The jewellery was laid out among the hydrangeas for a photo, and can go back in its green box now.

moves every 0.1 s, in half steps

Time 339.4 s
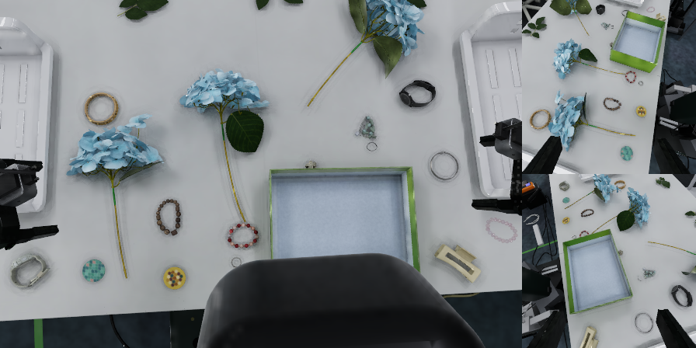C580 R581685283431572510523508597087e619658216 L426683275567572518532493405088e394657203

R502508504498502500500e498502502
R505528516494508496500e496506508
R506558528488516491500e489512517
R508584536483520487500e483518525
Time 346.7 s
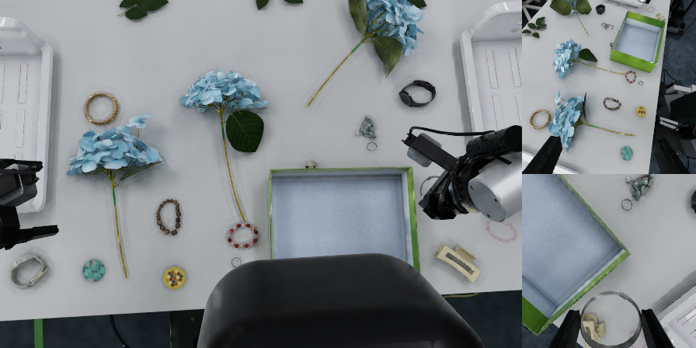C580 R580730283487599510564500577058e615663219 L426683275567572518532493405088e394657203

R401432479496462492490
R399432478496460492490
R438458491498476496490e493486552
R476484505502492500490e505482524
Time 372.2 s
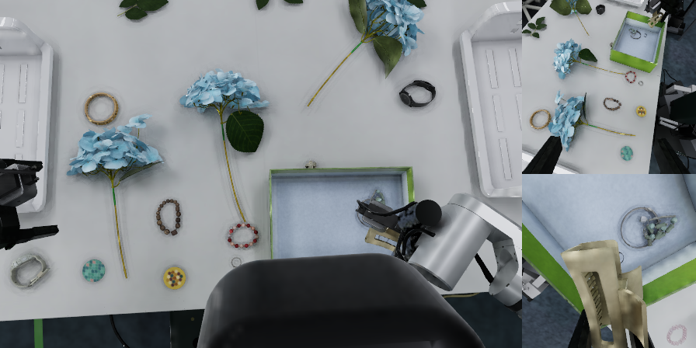C580 R568738257500600500552500585032e614664216 L426683275567572518532493405088e394657203

hold
hold
R496512502e494508500
R483540509500502500490e478524503
R467570512e458540506
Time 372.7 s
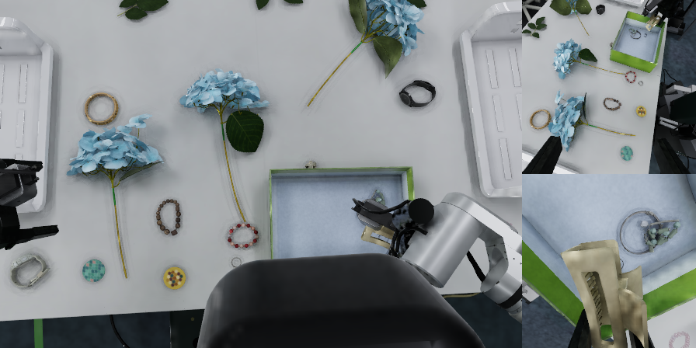C580 R566743259501600500553500585032e611667217 L426683275567572518532493405088e394657203

R455586510e446548507
R454580503e446544507
R466554500500498500490e462530504
R482522499e482512503
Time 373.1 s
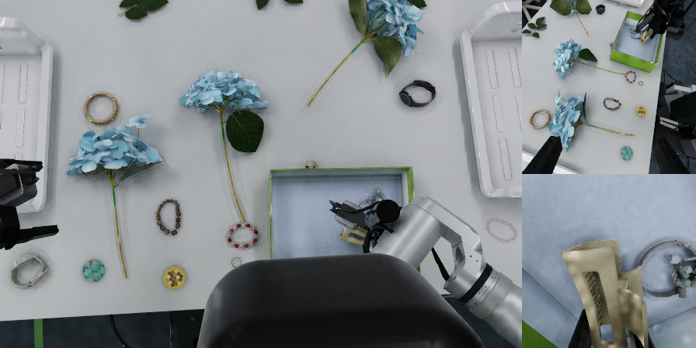C580 R559756259501600500552500585032e603674218 L426683275567572518532493405088e394657203

R494506500
hold
hold
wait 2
R500500502500500502514
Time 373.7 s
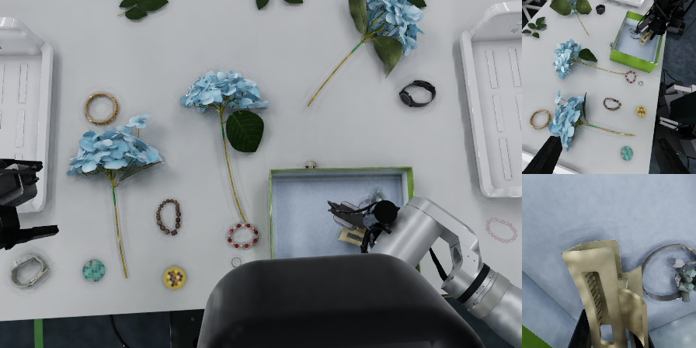C580 R558757259500600500552500585033e602675218 L426683275567572518532493405088e394657203

R500500500500500500511
R502498500500500500508
hold
hold
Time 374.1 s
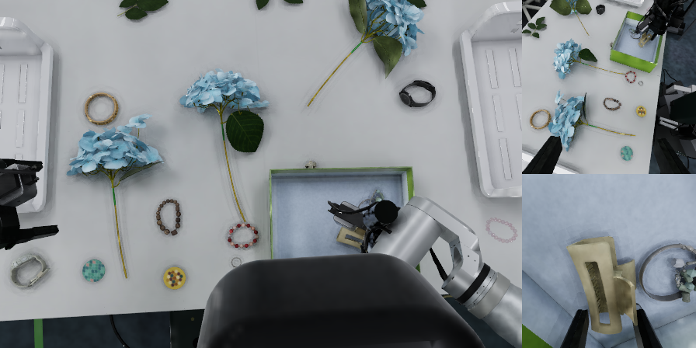C580 R559757259500600500552500585042e603675218 L426683275567572518532493405088e394657203

hold
R500450500
R500402500
R500380506502500500540
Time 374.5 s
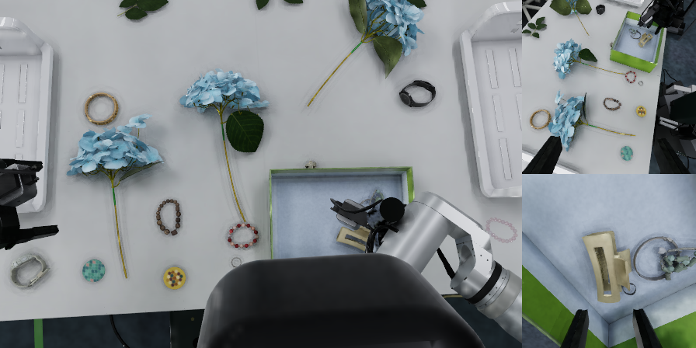C580 R558744259500600499552501585049e606672219 L426683275567572518532493405088e394657203

R502380504502500500540
R500380508502498500532
R502380508502498500512e533452556
R500428508e528460546
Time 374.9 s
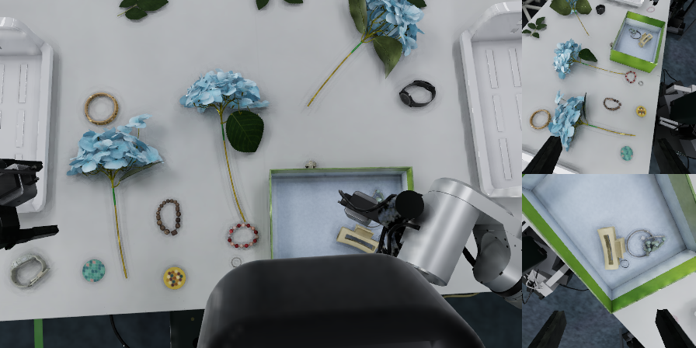C580 R558722259499600499553501585086e610666225 L426683275567572518532493405088e394657203

R505476510
R502498500
hold
R498502502502504502500e500502496
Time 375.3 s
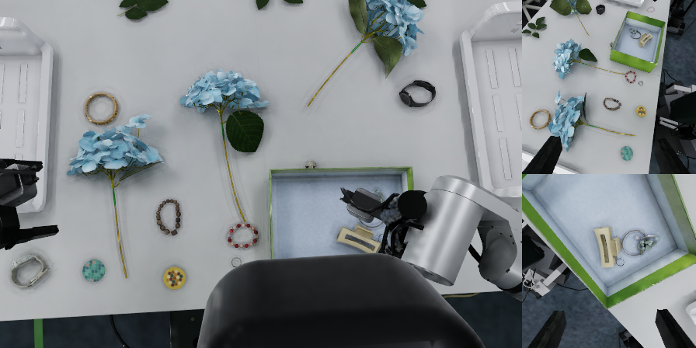C580 R559720260500600500552500586086e612664227 L426683275567572518532493405088e394657203

R489510509506514506500e497510484
R479522521511530513500e492520467
R474530531517544519500e487528449
R480536539521556523500e482530431
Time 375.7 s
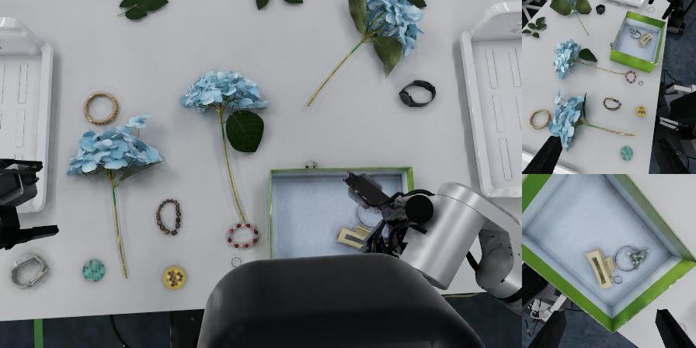C580 R554724266491599513571498570086e609668219 L426683275567572518532493405088e394657203

R493538546523564525500e477530417
R515540547525572523500e471528404
R542542542527576522500e466522394
R570542530527578518500e460512388
